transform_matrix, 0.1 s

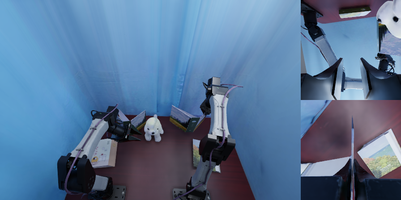R 395 -330 244, 34 -28 -90, -69 -73 -4, 2. L 228 67 222, -1 -72 -69, 99 -11 10, 31. Camera -115 -22 881, 69 4 -72, 5 -100 -1
right matrix: 0.641 -0.688 0.342 0.395 -0.631 -0.725 -0.276 -0.330 0.438 -0.039 -0.898 0.244; gripper: 0.002
left matrix: 0.149 0.989 -0.007 0.228 0.681 -0.107 -0.724 0.067 -0.717 0.103 -0.690 0.222; gripper: 0.031

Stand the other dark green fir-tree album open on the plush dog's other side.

right matrix: 0.604 -0.760 0.239 0.407 -0.701 -0.649 -0.296 -0.320 0.380 0.011 -0.925 0.211; gripper: 0.000
left matrix: 0.150 0.989 -0.006 0.227 0.679 -0.108 -0.726 0.067 -0.719 0.104 -0.688 0.224; gripper: 0.032
